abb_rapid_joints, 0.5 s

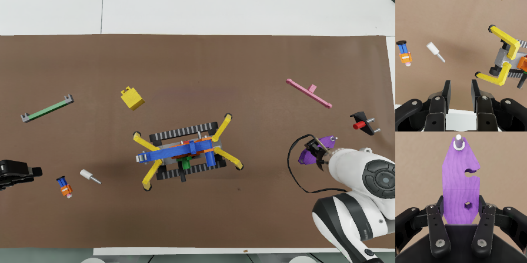R joints -17 -5 18 -150 -21 151 72, 462 -416 36, 15 -20 -97, -78 -63 1, 55. L joints -9 -28 11 -133 -16 107 -15, 417 391 261, 2 -33 -94, 41 -86 31, 29. Camera 462 0 748, 11 0 -99, 0 -100 0
T_ROB_R: MoveAbsJ [-16.7,-5.3,17.9,-149.9,-21.4,151.3,72.2], vmax, fine, tool0;
T_ROB_R: g_MoveTo 54.7;
T_ROB_L: MoveAbsJ [-8.7,-27.6,10.6,-133.3,-15.6,106.6,-15.0], vmax, fine, tool0;
T_ROB_L: g_MoveTo 29.4;

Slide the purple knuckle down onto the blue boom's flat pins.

T_ROB_R: MoveAbsJ [-15.2,-12.0,17.5,-149.7,-14.7,145.9,66.6], vmax, fine, tool0;
T_ROB_R: g_MoveTo 14.4;
T_ROB_L: g_MoveTo 29.3;
